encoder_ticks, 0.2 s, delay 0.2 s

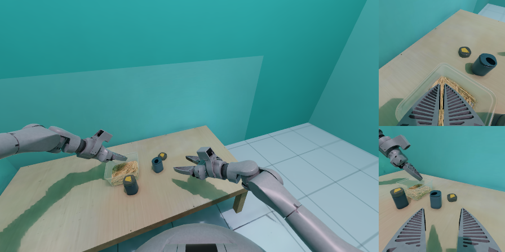R joints -44 -25 -26 -106 15 -32 26, 567 69 120, 55 72 -42, 79 -61 0, 82. L joints -24 69 100 -70 -67 20 -33, 638 390 89, 49 -37 -79, -56 -83 4, 7. Base. Camera 35 27 685, 84 1 -54, 0 -100 -1
1552,1765,1748,844,2219,1683,2339,82,1774,2833,3182,1253,1287,2280,1670,7,0,0,2048

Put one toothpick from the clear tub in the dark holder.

1552,1765,1748,844,2219,1683,2339,83,1839,2810,3130,1293,1307,2261,1663,7,0,0,2048
